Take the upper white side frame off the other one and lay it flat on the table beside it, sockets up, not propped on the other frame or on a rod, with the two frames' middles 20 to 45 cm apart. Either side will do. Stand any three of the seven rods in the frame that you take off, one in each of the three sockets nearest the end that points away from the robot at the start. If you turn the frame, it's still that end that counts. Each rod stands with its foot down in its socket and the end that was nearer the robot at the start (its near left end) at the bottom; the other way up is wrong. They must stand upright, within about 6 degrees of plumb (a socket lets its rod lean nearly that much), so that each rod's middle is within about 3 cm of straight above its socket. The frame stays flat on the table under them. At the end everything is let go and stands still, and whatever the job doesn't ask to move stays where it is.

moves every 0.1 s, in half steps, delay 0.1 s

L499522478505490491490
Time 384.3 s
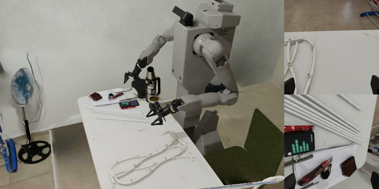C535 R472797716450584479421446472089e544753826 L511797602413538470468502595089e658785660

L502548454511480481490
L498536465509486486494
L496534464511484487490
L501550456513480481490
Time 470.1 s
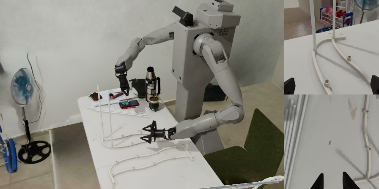C535 R474793674525596485507483402023e494742785 L498827603403515517517500599089e649771589

R520494539512518472500
R517510536509514482500
R531538537507510488500
R537562533506506489500e509494527
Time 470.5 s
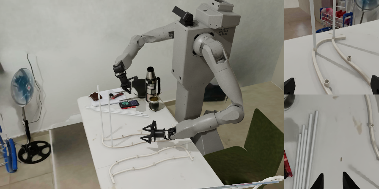C535 R479793680539591488494489401023e493739788 L498827603403515517517500599089e649771589

R535570526504506489500e507496517
R515546516503504492500
R501538504499506496500
R509556505502504494500
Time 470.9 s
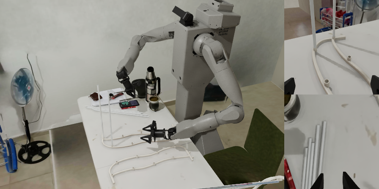C535 R486805684544589489490493401023e495740791 L498827603403515517517500599089e649771589

R521574506503504491500
R520554503503502492500
R518548498502502494500e502510490
R513556500501502496500e502512488
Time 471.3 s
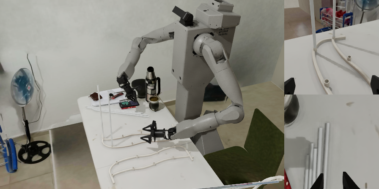C535 R489818686549587490487496401023e497744790 L498827603403515517517500599089e649771589

R511562498500502494500
R509544499
R516550502502502494500
R516562502502504494500
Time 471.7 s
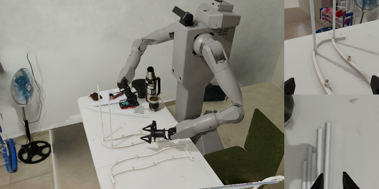C535 R490828686551585490485497401023e498747788 L498827603403515517517500599089e649771589

R520566497503504492500
R518552502503502492500
R513542500
R503536497
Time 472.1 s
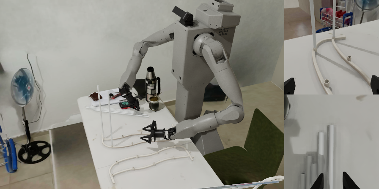C535 R494840687555583490483500401023e501752785 L498827603403515517517500599089e649771589

R501532496501502498500
R501526496
R504524499
R505520498
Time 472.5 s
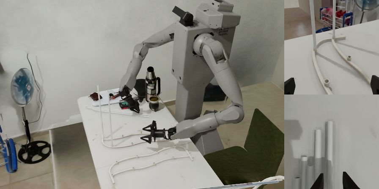C535 R494845686555583490482500402023e502754783 L498827603403515517517500599089e649771589

R503516499
R501514498
R501514498
R501514498
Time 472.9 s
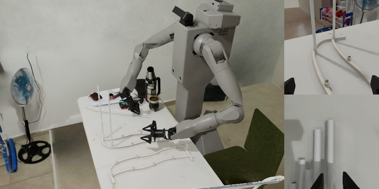C535 R495849686555583490482500402023e502756782 L498827603403515517517500599089e649771589

R503508499
hold
hold
hold
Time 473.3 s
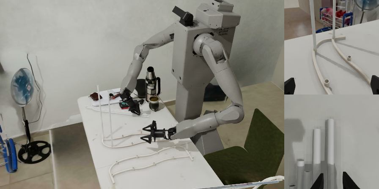C535 R496850686555583490482500402023e503756781 L498827603403515517517500599089e649771589

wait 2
R496506499501500498500
R494512500
R496514499
R501512498
R503512499
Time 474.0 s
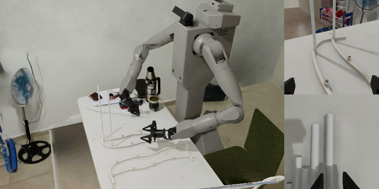C535 R494852686555583490482500402023e503757780 L498827603403515517517500599089e649771589

R503512497
R503510497
R501508496
R501508496
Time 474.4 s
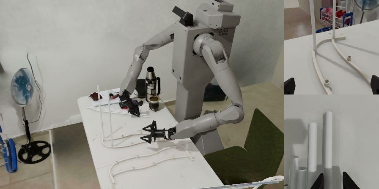C535 R494854686556582490482500402023e503758778 L498827603403515517517500599089e649771589

R502510494
R503508497500500500477
R504504499500500500477
R503504492496504501489
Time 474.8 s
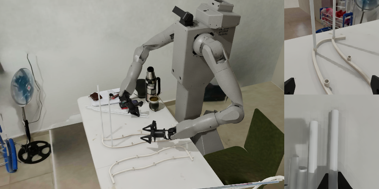C535 R494855686556582492483502401010e503758777 L498827603403515517517500599089e649771589

R502504490496504501492
R503504492497504501492
R503504491497502501492
R501486492
